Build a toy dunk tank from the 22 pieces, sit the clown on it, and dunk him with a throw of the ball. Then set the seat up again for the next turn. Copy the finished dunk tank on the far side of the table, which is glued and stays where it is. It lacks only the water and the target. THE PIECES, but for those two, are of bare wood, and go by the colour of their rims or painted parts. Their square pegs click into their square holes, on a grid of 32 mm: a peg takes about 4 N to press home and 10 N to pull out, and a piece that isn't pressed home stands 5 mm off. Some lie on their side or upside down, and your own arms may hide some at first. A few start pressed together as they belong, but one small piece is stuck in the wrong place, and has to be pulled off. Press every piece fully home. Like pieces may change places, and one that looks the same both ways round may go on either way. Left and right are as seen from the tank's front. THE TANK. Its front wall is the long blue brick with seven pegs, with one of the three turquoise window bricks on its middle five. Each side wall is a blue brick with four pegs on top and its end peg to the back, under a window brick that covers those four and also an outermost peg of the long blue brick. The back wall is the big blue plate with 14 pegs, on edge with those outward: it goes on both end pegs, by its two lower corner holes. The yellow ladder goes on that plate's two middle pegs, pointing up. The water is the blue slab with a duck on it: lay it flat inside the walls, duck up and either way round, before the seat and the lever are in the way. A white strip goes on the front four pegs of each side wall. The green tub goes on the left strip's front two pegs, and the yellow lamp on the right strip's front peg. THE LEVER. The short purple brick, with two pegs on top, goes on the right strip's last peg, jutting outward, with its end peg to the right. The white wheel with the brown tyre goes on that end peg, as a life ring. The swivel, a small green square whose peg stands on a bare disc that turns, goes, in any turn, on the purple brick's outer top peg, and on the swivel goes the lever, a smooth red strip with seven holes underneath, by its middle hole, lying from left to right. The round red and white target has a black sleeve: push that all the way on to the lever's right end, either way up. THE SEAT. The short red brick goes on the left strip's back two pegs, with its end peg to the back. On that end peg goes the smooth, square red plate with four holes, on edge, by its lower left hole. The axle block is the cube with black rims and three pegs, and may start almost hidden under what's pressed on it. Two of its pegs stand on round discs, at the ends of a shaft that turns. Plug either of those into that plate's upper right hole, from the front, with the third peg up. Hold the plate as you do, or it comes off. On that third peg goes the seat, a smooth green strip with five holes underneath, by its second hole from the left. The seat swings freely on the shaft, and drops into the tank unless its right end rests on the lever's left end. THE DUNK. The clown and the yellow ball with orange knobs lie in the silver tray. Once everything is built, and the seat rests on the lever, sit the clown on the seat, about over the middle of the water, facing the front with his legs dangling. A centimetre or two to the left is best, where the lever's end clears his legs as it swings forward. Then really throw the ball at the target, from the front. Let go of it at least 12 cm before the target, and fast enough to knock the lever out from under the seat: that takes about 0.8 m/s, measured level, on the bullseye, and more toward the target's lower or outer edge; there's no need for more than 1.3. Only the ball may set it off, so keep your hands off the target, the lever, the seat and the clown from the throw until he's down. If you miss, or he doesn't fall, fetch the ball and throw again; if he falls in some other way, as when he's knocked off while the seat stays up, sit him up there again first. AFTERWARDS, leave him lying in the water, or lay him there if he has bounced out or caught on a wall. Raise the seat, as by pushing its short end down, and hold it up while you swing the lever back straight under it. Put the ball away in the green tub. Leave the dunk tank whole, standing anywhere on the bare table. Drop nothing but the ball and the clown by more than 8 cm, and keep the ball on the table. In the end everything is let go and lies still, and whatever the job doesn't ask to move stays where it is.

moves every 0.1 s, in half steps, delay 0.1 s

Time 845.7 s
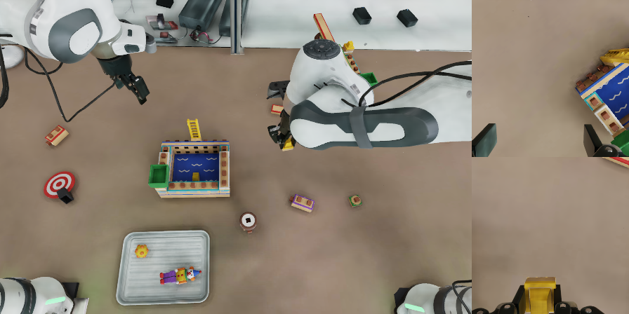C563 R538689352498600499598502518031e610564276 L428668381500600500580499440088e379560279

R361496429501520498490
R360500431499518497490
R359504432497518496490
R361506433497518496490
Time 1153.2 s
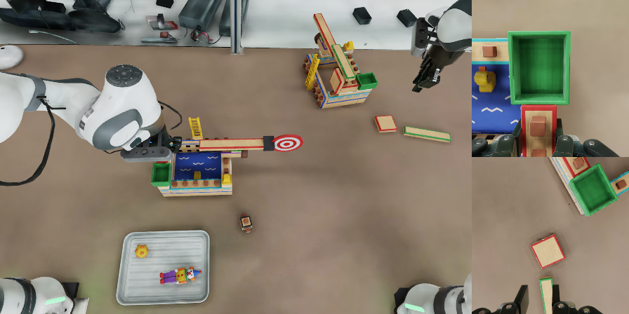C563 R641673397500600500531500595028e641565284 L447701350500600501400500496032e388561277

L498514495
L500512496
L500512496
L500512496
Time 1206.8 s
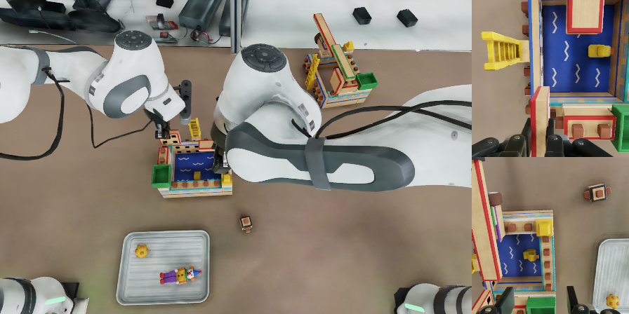C563 R489667331475597499505500400057e599564266 L450691363497600499505499400016e391564280

R492604503
R487608505
R485602504
R483592503
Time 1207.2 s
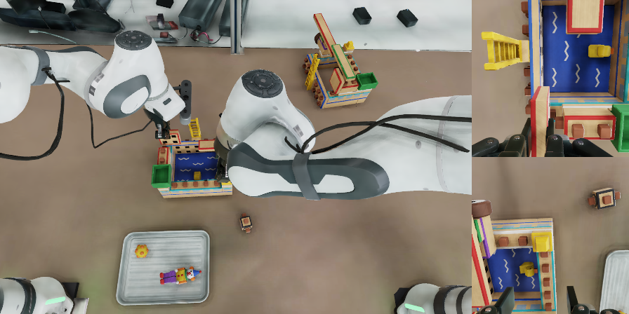C563 R490680330475597500504501400057e596566268 L450691363497600499505499400016e391564280

R483566503
R481554502496498505500
R478546500496498505500
R479542499496498505500
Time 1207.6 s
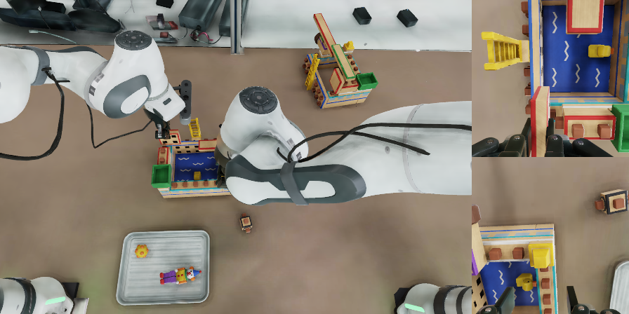C563 R490691331476597501504502400057e592570271 L450691363497600499505499400016e391564280

R477542498496498505500
R477538498496498505500
R476536499494498504500
R478534500494498504500
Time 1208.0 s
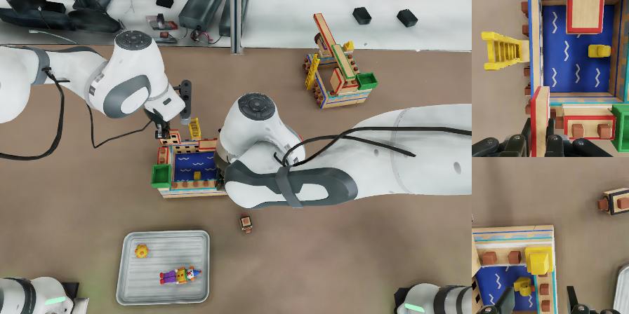C563 R490695330476597501504502400057e590572272 L450691363497600499505499400016e391564280

R475532501496498505500
R472532502496498505500
R472528502496498505500
R474522503496498505500
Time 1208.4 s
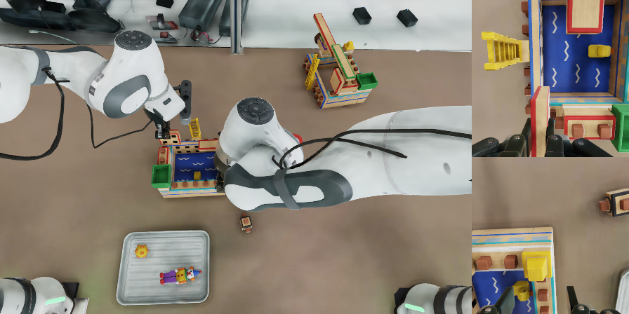C563 R489698330476597501504502400057e589573272 L450691363497600499505499400016e391564280

R476518504496498505500
R476514504496498505500
R477514502494498504500
R479514503494498504500
R479514503494498504500
R479514501494498504500
R479514501494498504500
R479516501494498504500
R479516501494498504500
R479514501494498504500
R479514501494498504500
R479514501494498504500
R474532503496496505500
R470544503496496505500
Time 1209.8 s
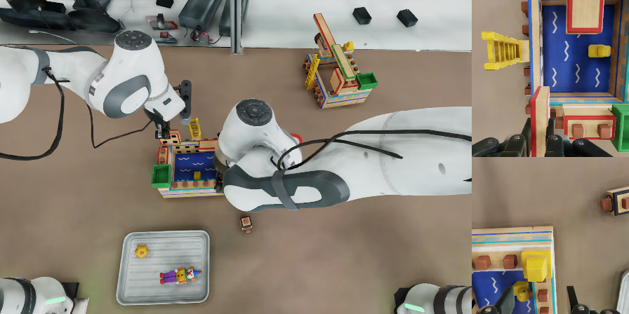C563 R489699330476597501504502400057e588574273 L450691363497600499505499400016e391564280

R469546505496498505500
R471548506496498505500
R473542505496498505500
R476536504496498505500
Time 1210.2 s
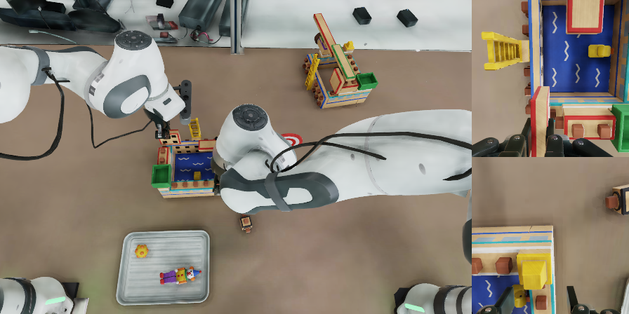C563 R487704330476597501505502400057e585577274 L450691363497600499505499400016e391564280

R477530502496500505500
R479522503496500505500
R479522501496500505500
R479522501497500505500
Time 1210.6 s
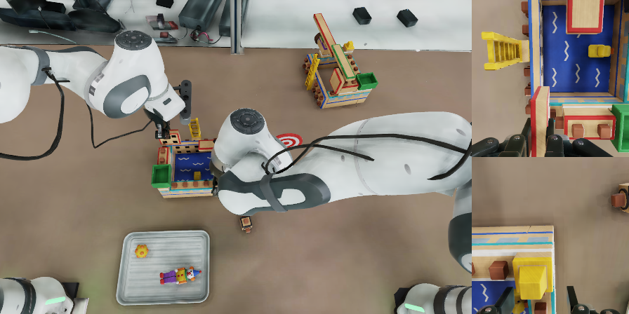C563 R486708331476597501505502400057e583579276 L450691363497600499505499400016e391564280

R479524501497500505500
R481522502496500505500
R482518500496500505500
R484514501496500505500
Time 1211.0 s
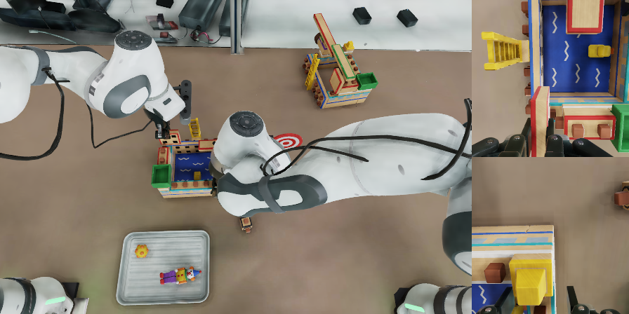C563 R485710331476597501505502400057e583580276 L450691363497600499505499400016e391564280

R484510501496500505500
R486510502496500505500
R486508502
R487510500
R487510500
R487510500
R487510500
R487510500
R488510503
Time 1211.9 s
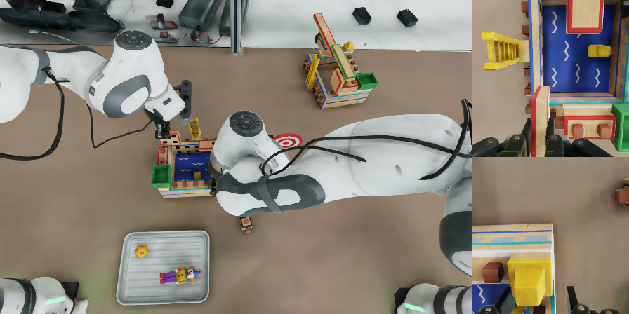C563 R484710330475597500505501400057e582581277 L450691363497600499505499400016e391564280

R491506505
R496504505
hold
hold
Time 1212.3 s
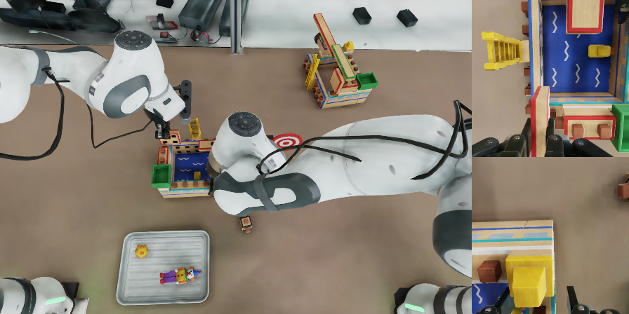C563 R483711331474597499505501400057e581582277 L450691363497600499505499400016e391564280

hold
hold
R502498501500500500460
R500498500500500500460
R500498500500500500460
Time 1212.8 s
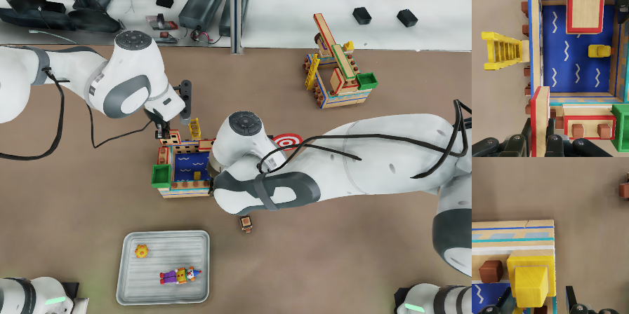C563 R483711331474597499505501400047e581582277 L450691363497600499505499400016e391564280

R501498498500500500460
R501498498500500500468
R501498498500500500468
R501498498500500500468
